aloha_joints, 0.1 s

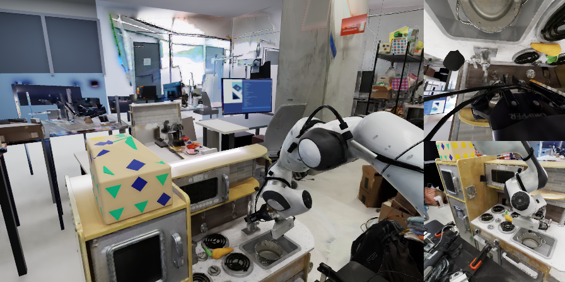R joints -2 59 -11 -89 136 153 -143, 754 -132 201, 77 12 -63, -16 99 -1, 32. Camera -21 553 864, 82 -51 -27, -53 -85 0
[-0.031, 1.021, -0.192, -1.552, 2.374, 2.671, -2.494, 0.36]

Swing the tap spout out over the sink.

[-0.038, 1.050, -0.185, -1.515, 2.343, 2.682, -2.455, 0.00]
